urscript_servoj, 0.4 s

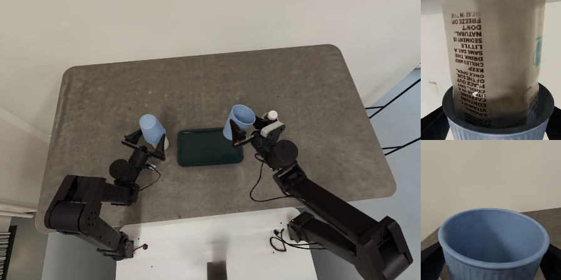R joints 25 68 27 42 -3 21, 352 -131 235, 88 48 -2, 44 -82 -37, 77. L joints -11 103 19 86 18 -178, 384 175 130, 88 -48 -1, 48 88 2, 77. Camera 28 -10 867, 38 -2 -92, -10 -100 -1
servoj([0.4413, 1.1809, 0.4767, 0.7254, -0.0608, 0.3655]) # right
rq_move(31) # right
servoj([-0.1936, 1.7897, 0.3306, 1.4958, 0.3089, -3.1024]) # left
rq_move(33) # left

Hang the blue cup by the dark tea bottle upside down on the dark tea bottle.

servoj([0.1340, 0.9798, 0.5904, 0.4112, -0.3935, 0.7178]) # right
rq_move(148) # right
rq_move(149) # left
